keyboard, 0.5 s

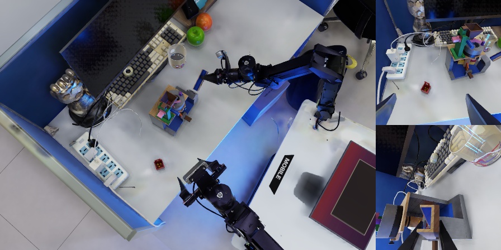R 66 1208 534, -96 29 7, 29 87 41, 18. L 6 1040 144, -61 45 65, 73 -1 69, 84. Camera 1332, 0 96 27, 100 0 0

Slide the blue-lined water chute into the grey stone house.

R> a5 f3 s6 x14
